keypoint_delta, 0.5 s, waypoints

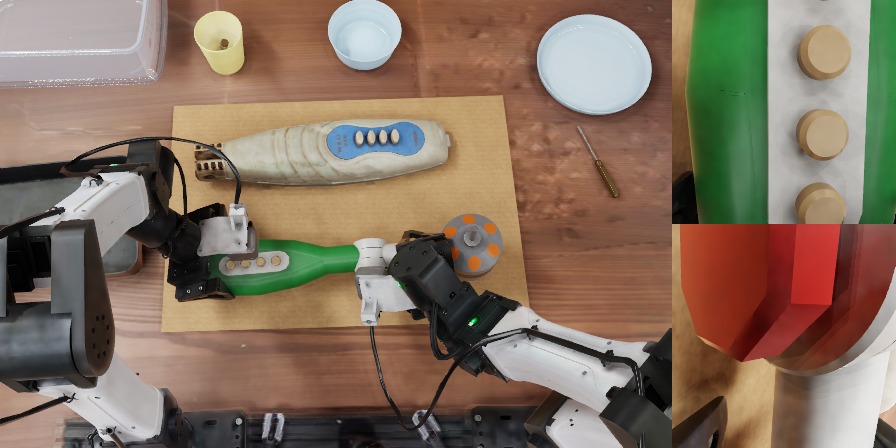R 102 873 235, -17 74 65, -19 -67 72, 55. L -168 890 221, 47 87 -15, 4 -19 -98, 87. Camera 917, -1 95 31, 100 1 0

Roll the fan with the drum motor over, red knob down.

R498473546507522411519564449 L499500500492513549496494453
